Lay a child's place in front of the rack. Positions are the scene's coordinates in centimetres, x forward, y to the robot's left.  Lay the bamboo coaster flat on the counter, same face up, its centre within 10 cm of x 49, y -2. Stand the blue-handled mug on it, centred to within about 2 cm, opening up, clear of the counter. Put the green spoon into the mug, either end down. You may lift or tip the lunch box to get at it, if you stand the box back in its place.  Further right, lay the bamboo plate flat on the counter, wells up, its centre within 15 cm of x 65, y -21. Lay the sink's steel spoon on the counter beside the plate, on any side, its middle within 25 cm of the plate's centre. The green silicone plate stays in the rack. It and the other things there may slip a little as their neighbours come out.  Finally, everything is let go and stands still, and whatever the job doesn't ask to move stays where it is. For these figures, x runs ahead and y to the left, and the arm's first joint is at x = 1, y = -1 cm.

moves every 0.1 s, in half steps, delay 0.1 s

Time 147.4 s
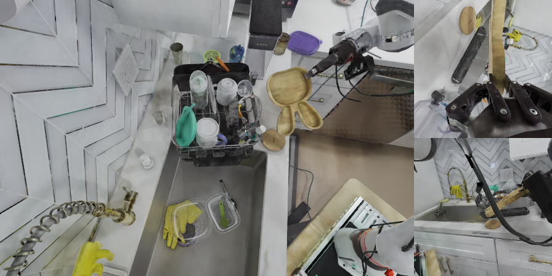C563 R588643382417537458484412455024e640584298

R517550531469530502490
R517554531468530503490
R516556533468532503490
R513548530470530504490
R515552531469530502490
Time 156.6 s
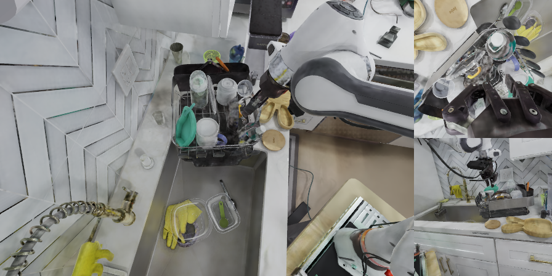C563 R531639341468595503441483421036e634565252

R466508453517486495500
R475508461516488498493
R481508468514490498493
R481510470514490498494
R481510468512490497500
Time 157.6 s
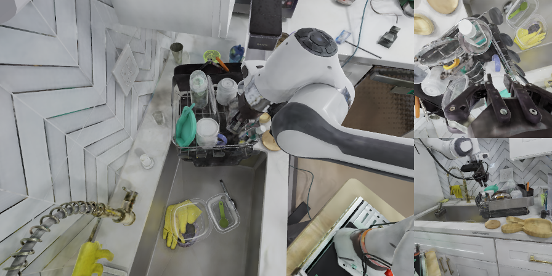C563 R519640329473595512451497413029e632565249

R487512483508494500500
R492512486506496500500
R495512491
R498510494
R501510496
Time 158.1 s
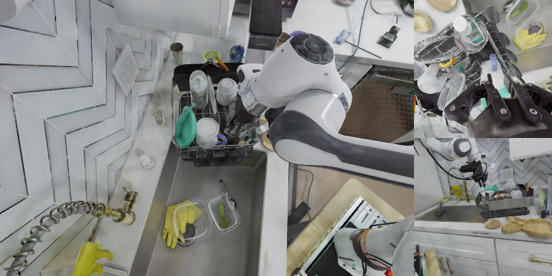C563 R517640327473595513453499412029e632565249

R501510496
R501510496
R501508496
R503506497
R504500499
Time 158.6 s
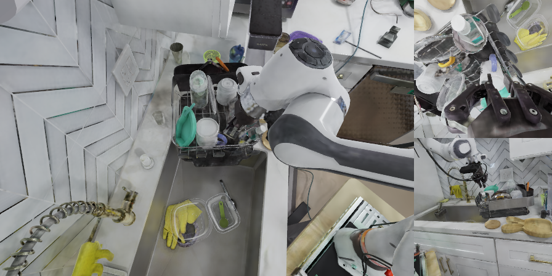C563 R517641327472595514454499411029e632565249

R506498500
R506496500
R506496500
R504496501
hold
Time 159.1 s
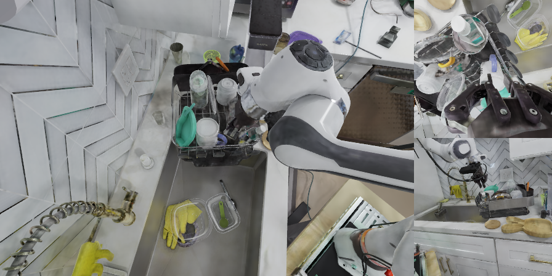C563 R517641327472595514454500411029e632565248

hold
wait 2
R490526501499496498500
R482550501501494498500
R474570505502494499500
R468582513
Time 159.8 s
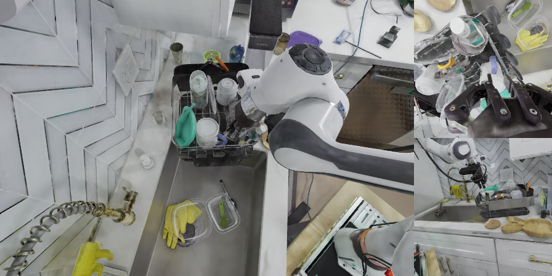C563 R517644326473595515454501411029e632565249

R471572514
R475558515
R477544515
R479536512
R482526511
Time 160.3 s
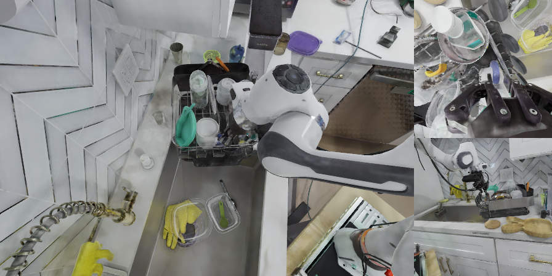C563 R514655327473595515455501411029e628566252

R484518509
R488510508
R488506508
R490506507500500500470
R490506507500500500470
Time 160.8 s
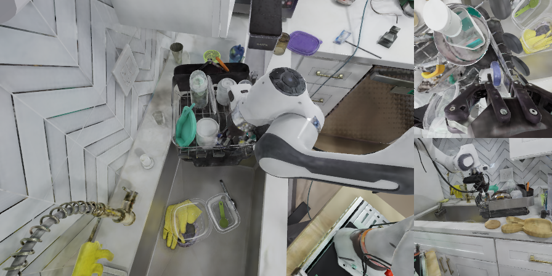C563 R513657328472595515456501410028e627566254

R489506505500500500473
R489504505498500501482
R491504505498500501484
R491502505498500501484
R493502504498500501484
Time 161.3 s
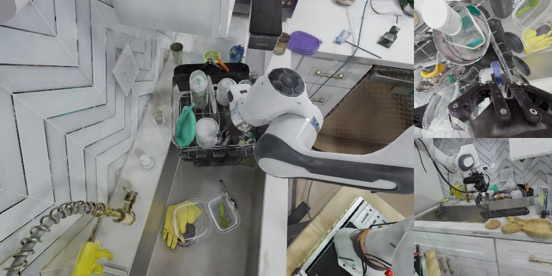C563 R513657328472595515456501410016e627566254

R493502504
R495504504
R497504503
R499504502
R504476501
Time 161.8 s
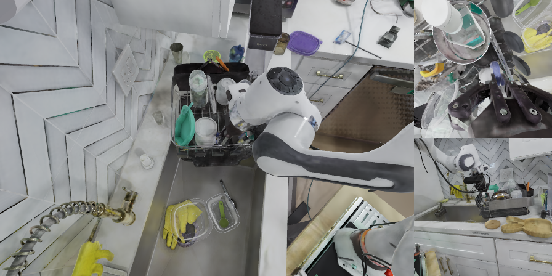C563 R512657329472595515456501410016e626566255

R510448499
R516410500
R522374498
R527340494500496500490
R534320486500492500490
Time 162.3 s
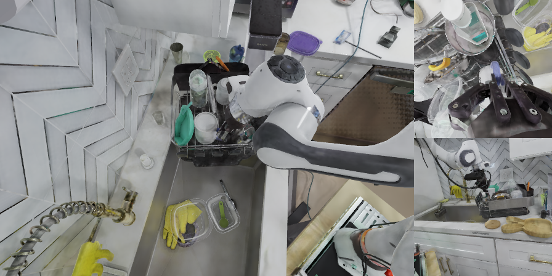C563 R512650331473595514455501411016e626566254

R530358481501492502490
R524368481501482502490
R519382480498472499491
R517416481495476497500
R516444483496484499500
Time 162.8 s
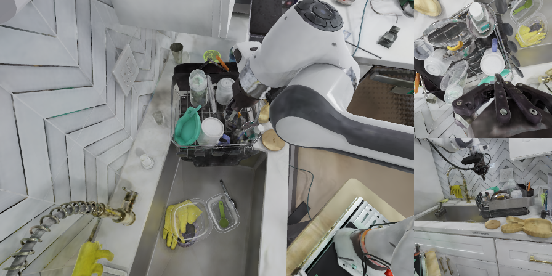C563 R514626332471595514461502408000e630565251

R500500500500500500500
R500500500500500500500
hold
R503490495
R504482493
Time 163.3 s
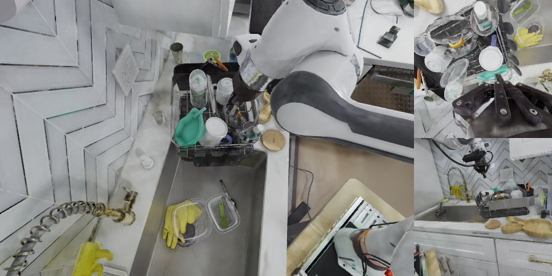C563 R514625333471595512463501407000e629565253

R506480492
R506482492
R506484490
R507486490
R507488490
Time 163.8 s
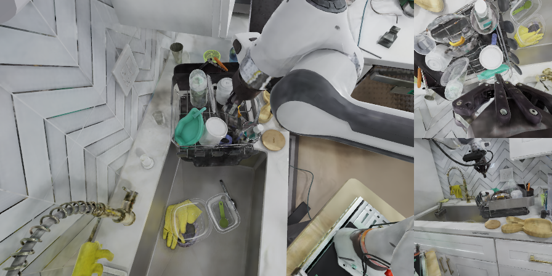C563 R513624333471595513463501407000e629565253

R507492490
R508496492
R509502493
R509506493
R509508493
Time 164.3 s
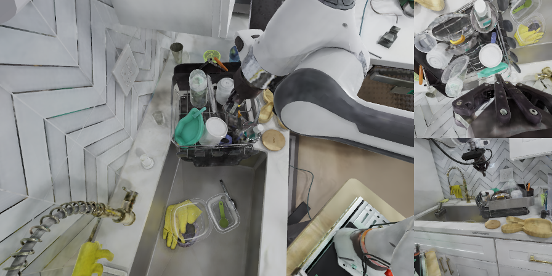C563 R513622333470594514464502407000e630565252

R507508496
R505504496
hold
hold
hold
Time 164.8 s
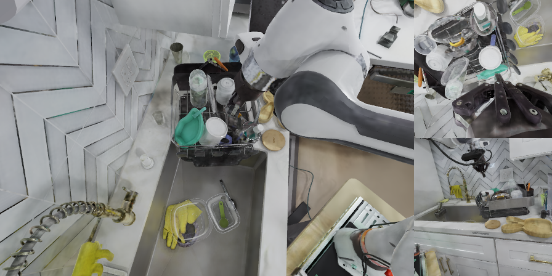C563 R514623332471595513464502407000e630565251

hold
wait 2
R497516503498502501519
R495530505496504499519
R491544507492506500537
R488550510492508502528
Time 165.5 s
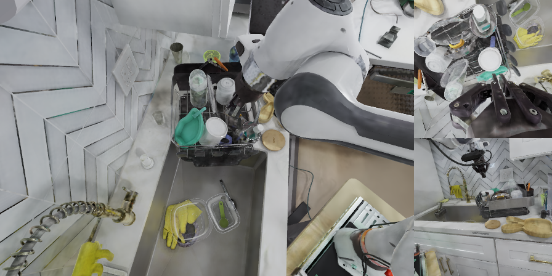C563 R515624331472595512463501407015e630565251

R483552513491508505539
R478550517491508507530
R476548517491510507529
R474546520491510507520
R474546518492508508519
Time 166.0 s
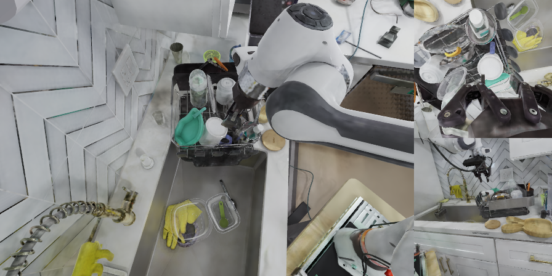C563 R515633332474596509460497408058e628566253

R474544518494508508510
R476532517496508507507
R478528517496508507508
R477526515496506507507
R477526515496506507505
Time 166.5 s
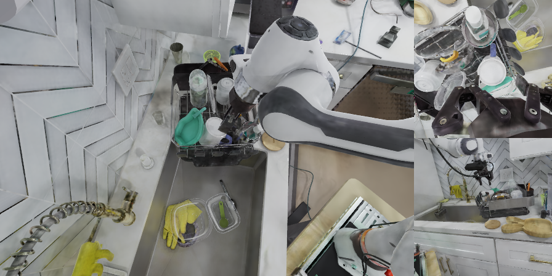C563 R514640332474596506457495410077e627566256

R477520515496506507500
R478520517496506507507
R480518516496506509507
R478520517498506509507
R480522516498506507500
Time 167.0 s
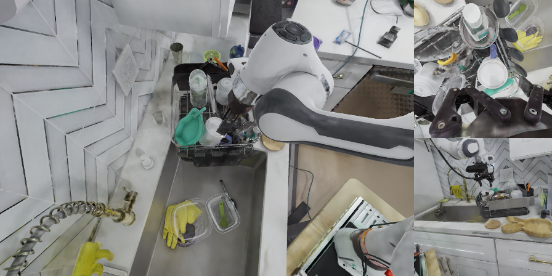C563 R514643333474597505456493410085e625567257

R479518514498504507500
R481514514498504507500
R481508514498504509500
R480506512498504509500
R480504512500504508500
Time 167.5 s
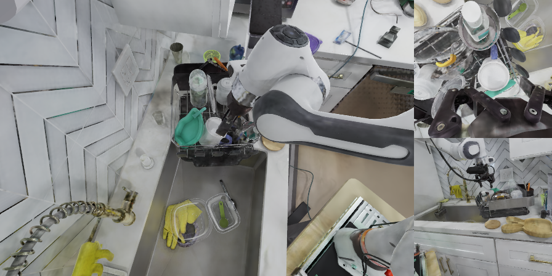C563 R513645333474597504456492411087e625567258

R483504513500504506500
R486504510
R490504507
R493502504
R494498502
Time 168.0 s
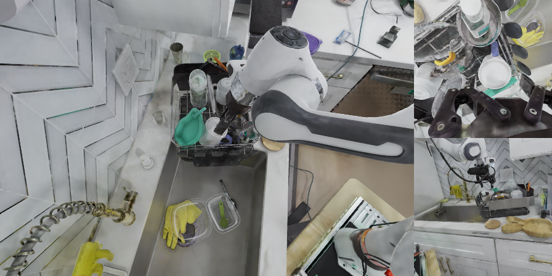C563 R512646335472596505454491412087e624567258

R496496501
R498496501
R498496501
R498496501
R498496499
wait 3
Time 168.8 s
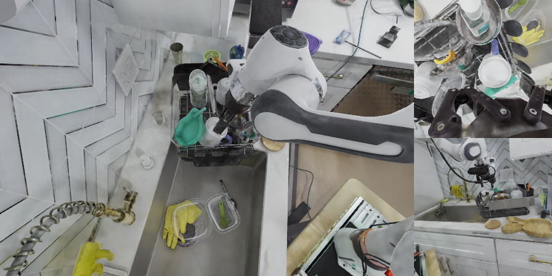C563 R511646335471596505454491412087e624567259

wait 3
R499518502497498505500
R495532505494496510500
R496534507495494512500
R496538509499494511500
R498536507502496508500
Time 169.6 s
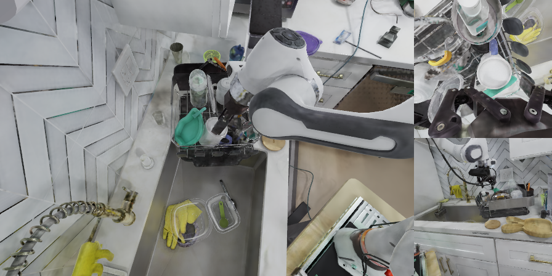C563 R510649335468595501455486412087e623568260

R499528502504496505500
R499524498503496503500
R499522496503496503500
R497520497503496503500
R497522497503496503500
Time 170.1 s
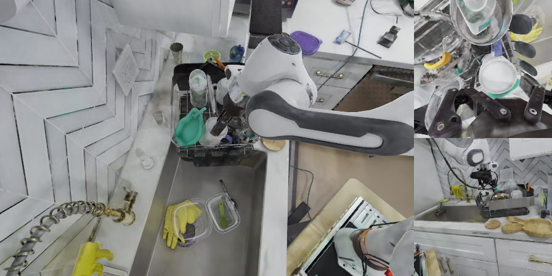C563 R509653336467594501455485412087e622568262

R497524497503496503500
R497524497503496503500
R499518498505496503500
R501512498505496503500
R503508497505496503500
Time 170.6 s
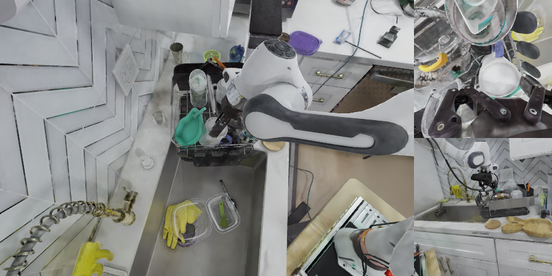C563 R508656336467594500455484412087e621569263

R503506497505496503500
R505506496505496503500
R505506496505496503500
R505506495
R507502494
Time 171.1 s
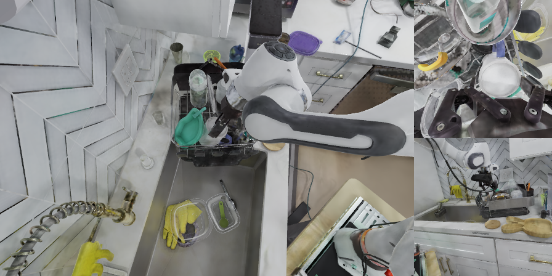C563 R507657337466594501456485411087e621569263

R507498494
R507496494
R505494496
R504494499
R502496501
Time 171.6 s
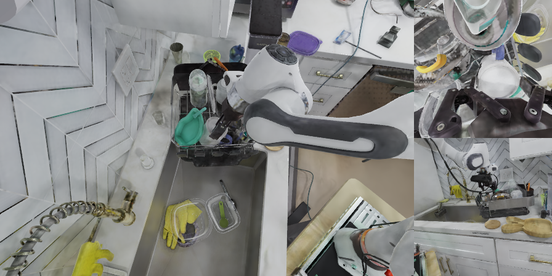C563 R508657336465594502457486411087e621569262

hold
hold
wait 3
R496510499
R492516500
R490524501
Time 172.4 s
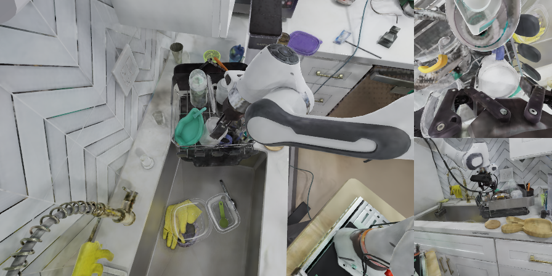C563 R508657335465594502457486411087e622568262

R487528504
R487524506
R488518508
R490510507
R490506507
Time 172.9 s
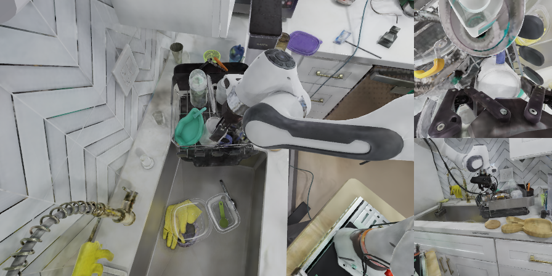C563 R508660335466594501457486411087e621569262

R490504507501500502460
R490504507501500502460
R491504505500500500460
R491506505500500500460
R491506505500500500460
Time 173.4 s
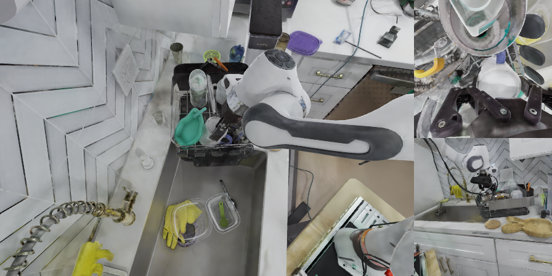C563 R508660335465594502457486411081e621569262

R491506505500500500460
R491506505
R491506505
R493506504
R494506502
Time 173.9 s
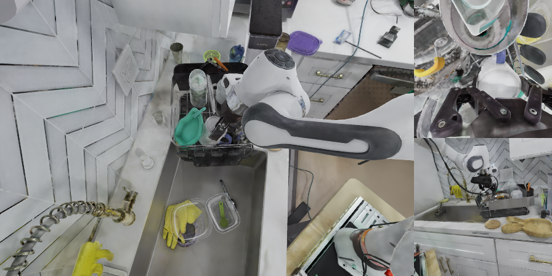C563 R507660336465594502457486411081e621569263

R500484500
R504460499
R504430499498496494490
R506402498499492490490
R508370498501484483490
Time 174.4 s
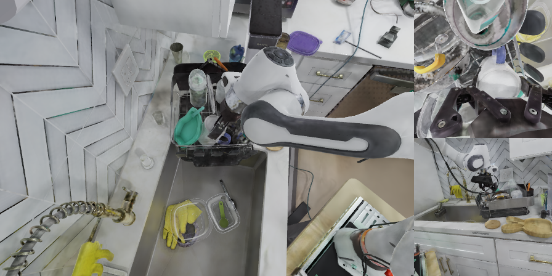C563 R506657336465594501458486411081e620569263

R510350499504480476490
R521346500505478474490
R530348502504476472490
R549362505504476470490
R565372509503474468490
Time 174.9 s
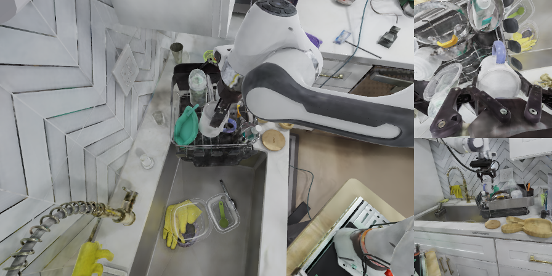C563 R508635335477597499469492405081e619570264

R555408510502482477490
R538438510502490485490
R527464507501496489490
R526476505502500491490
R526476503502500491490
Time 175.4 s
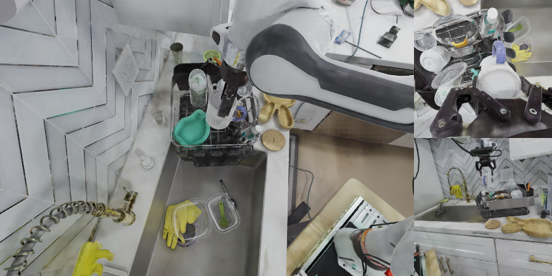C563 R512624336486599498478495403081e617571266

R527472499502500493490
R522472498
R518480497
R513490496
R510498497
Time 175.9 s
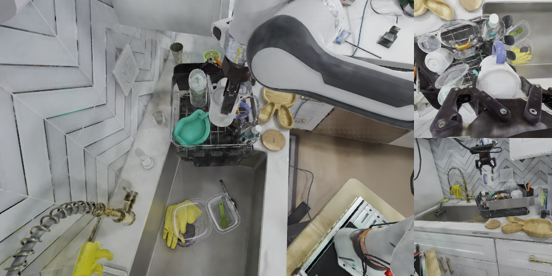C563 R514621337489599499478496402081e617571267

R508500498
R506502498
R505502496
R503504497
R503504495
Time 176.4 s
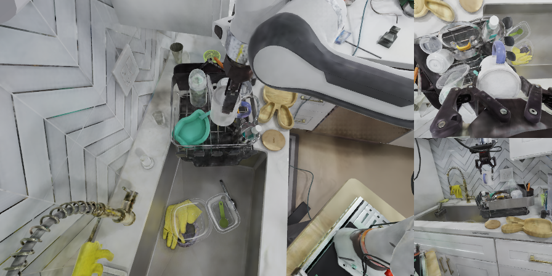C563 R515621337489599499478497403081e617571266

R503504495
R503504497
hold
hold
hold
R496500501
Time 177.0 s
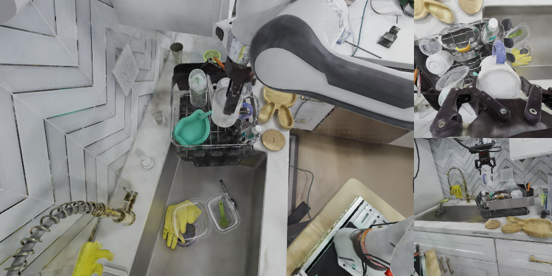C563 R516621336490600499478497403081e618571266

R494500502
R494500502
R522504512502500499490
R549508526505498496490
R574512533507498494490
R590514539509494493490
R596514539510494491490
